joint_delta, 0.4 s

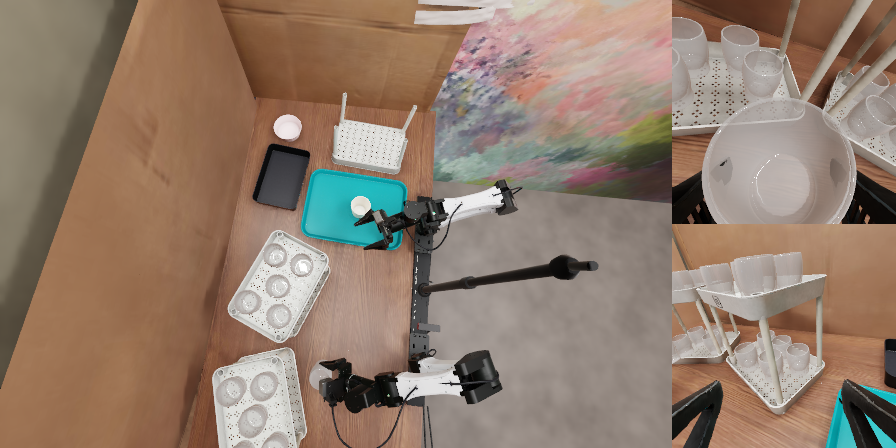R joints 18 25 13 4 -8 7, 255 -141 241, 89 44 -9, 43 -90 -12, 82. L joints 21 66 26 5 21 -3, 331 312 144, 84 -7 -53, 9 -96 26, 70. Camera 314 125 1310, 3 -27 -96, -99 -11 0

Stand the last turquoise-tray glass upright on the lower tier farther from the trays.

R488497498468542467501 L580547446622514619482
